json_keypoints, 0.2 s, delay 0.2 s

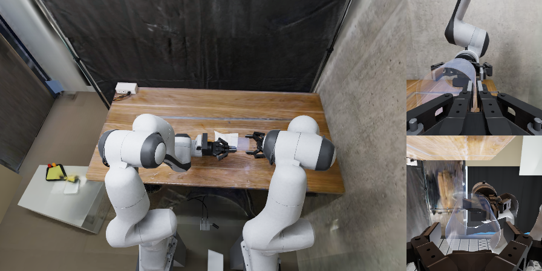R 452 -180 211, 2 100 2, -100 2 -1, 85. L 418 -107 211, 0 -100 0, -100 0 0, 5. Camera -157 7 1246, 53 3 -85, 5 -100 -1
{"right": {"points": [449.0, -299.6, 208.6, 504.0, -180.8, 211.8, 399.1, -178.5, 210.8]}, "left": {"points": [417.6, 12.5, 210.5, 405.6, -107.5, 210.7, 430.7, -107.4, 210.8]}}

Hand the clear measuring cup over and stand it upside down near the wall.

{"right": {"points": [447.5, -290.3, 208.0, 481.6, -171.3, 208.5, 420.8, -169.4, 208.5]}, "left": {"points": [418.1, 12.8, 209.9, 408.7, -107.2, 210.0, 428.8, -107.1, 210.1]}}
